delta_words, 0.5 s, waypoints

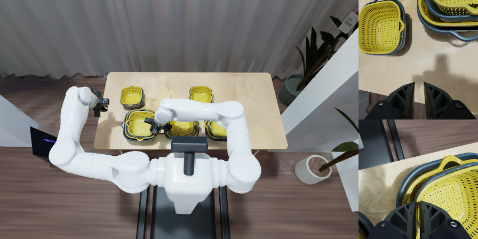R -150 1144 523, -35 94 -5, -90 -32 28, 3. L -432 1090 644, 19 94 28, 6 28 -96, 12. Camera 1240, 0 89 46, 100 0 0

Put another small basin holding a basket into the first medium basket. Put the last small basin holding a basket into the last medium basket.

R right 22 up 30 away 8 cw 2 open 18 L right 0 tipaway 0
